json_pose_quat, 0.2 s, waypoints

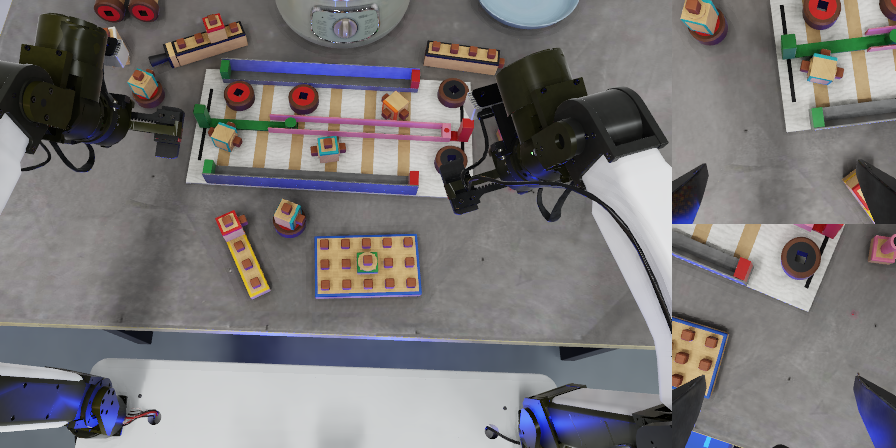R 288 -210 190, 24 8 -97, 34 -94 0, 88. L 345 246 185, 36 -6 -93, -13 -99 1, 88. Camera -2 -28 795, 35 2 -94, 3 -100 -1
{"right": {"position": [0.288, -0.210, 0.190], "rotation": [0.020, -0.977, -0.170, -0.128], "gripper": 0.088}, "left": {"position": [0.345, 0.246, 0.185], "rotation": [0.018, 0.980, -0.064, 0.186], "gripper": 0.088}}

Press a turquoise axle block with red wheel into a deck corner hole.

{"right": {"position": [0.275, -0.190, 0.161], "rotation": [0.040, -0.932, -0.338, -0.128]}, "left": {"position": [0.396, 0.276, 0.156], "rotation": [0.029, 0.968, -0.093, 0.233], "gripper": 0.050}}
